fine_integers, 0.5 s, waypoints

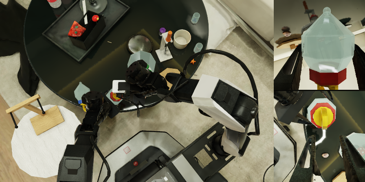R 382 -130 181, 43 38 -82, 78 -61 13, 31. L 423 -87 84, 34 -68 -66, 94 16 31, 66. Camera 167 -18 992, 23 -17 -96, -59 -81 0
38175,-12999,18121,-25407,-13075,-8806,3123,42283,-8692,8428,16077,16624,-3513,6595

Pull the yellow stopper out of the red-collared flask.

38689,-12139,18500,-24971,-13645,-8627,3004,42305,-8703,8448,16081,16613,-3512,5174
